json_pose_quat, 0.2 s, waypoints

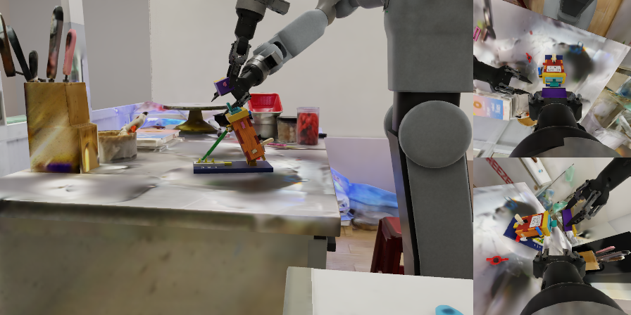R 515 -107 159, 38 80 -46, 59 17 79, 45. L 468 -13 217, 26 8 -96, -28 96 0, 79. Camera 256 1110 236, 17 -97 -18, -99 -17 0
{"right": {"position": [0.515, -0.107, 0.159], "rotation": [0.007, -0.381, -0.766, -0.518], "gripper": 0.045}, "left": {"position": [0.468, -0.013, 0.217], "rotation": [0.136, -0.140, 0.981, 0.019], "gripper": 0.079}}

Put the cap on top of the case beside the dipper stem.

{"right": {"rotation": [0.009, -0.382, -0.765, -0.519], "gripper": 0.047}, "left": {"position": [0.463, -0.014, 0.207], "gripper": 0.038}}
